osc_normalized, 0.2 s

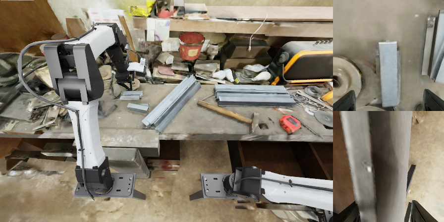R -79 -548 -80, 35 -4 -94, -93 3 -35, 49. L 434 187 103, -1 -17 -98, -100 -2 1, 67. Camera -62 3 561, 58 1 -81, 1 -100 0

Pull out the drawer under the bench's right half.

[-0.017, -0.002, 0.054, -0.004, 0.004, -0.005, -0.02, 0.000, 0.001, -0.038, 0.000, -0.003, 0.000, -0.36]
